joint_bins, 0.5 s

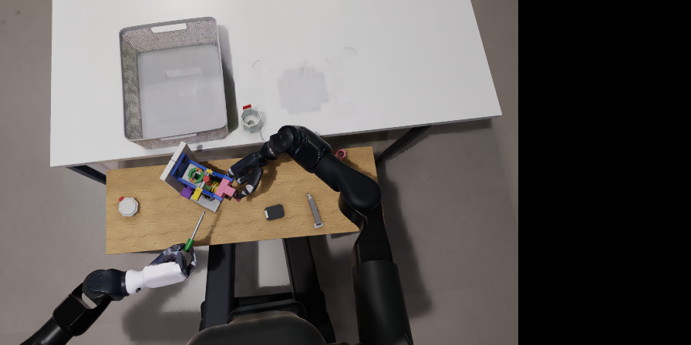R joints -66 -18 73 47 42 -7 60, 375 15 77, -83 55 4, 49 77 -42, 8, tips -54 95 158, -58 127 169, -48 91 112, -66 101 104, -85 106 97. L joints -14 67 -45 -27 116 -1 43, 263 155 95, 73 -54 -41, -56 -83 8, 14, tips -5 99 162, -6 142 168, 13 109 112, 26 107 111, 47 108 113. Camera 208 -24 1061, 22 -3 -97, -16 -99 -1

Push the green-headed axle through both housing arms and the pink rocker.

128 128 128 128 128 128 128 0 128 128 128 128 128 128 128 128 128 128 128 128 128 128 128 117 120 127 129 124 119 127 0 128 128 128 128 128 128 128 128 128 128 128 128 128 128 128
